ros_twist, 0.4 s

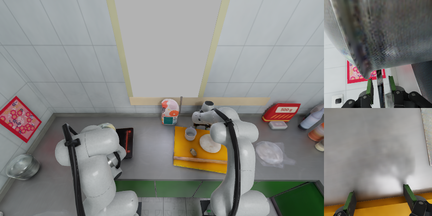R 655 -323 3, 0 0 -100, -18 -98 0, 87. L 423 592 140, 67 74 -5, -3 -4 -100, 33. Camera -128 63 1135, 68 -2 -73, -2 -100 0

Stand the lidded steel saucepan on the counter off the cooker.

right_twist: {linear: {x: -0.005, y: -0.001, z: 0.001}, angular: {x: 0.00, y: 0.00, z: 0.00}}
right_gripper: {position: 0.087}
left_twist: {linear: {x: -0.001, y: 0.000, z: 0.028}, angular: {x: 0.00, y: -0.04, z: 0.00}}
left_gripper: {position: 0.000}
